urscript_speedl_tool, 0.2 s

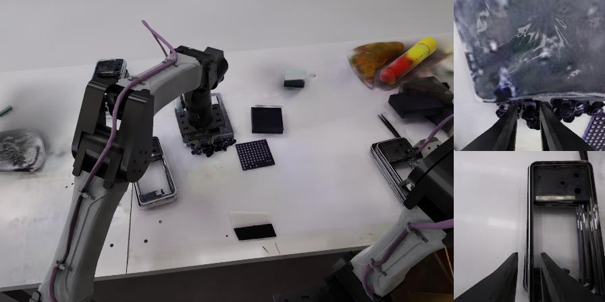R 394 651 391, -19 79 58, 96 2 29, 22. L -54 685 533, 3 100 2, 96 -4 28, 21. Camera 706, 0 81 59, 100 0 0

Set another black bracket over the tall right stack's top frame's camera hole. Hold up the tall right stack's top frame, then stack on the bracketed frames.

speedl(in_tool([-0.003, 0.000, -0.002, 0.00, 0.00, 0.00]), a=5) # right
rq_move(192) # right
speedl(in_tool([0.001, 0.001, 0.004, 0.00, 0.00, 0.00]), a=5) # left
rq_move(193) # left
